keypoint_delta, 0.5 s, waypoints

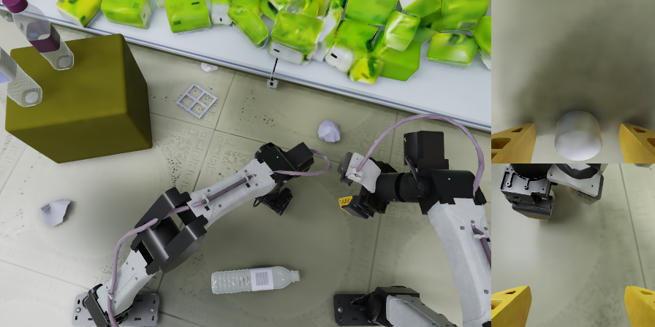R 228 728 204, -53 81 24, 39 -1 92, 64. L 53 880 215, -1 100 -1, 84 0 -55, 58. Camera 893, 0 94 34, 100 0 0

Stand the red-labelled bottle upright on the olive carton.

R499501502499500493501501502 L501457500516499503510503511
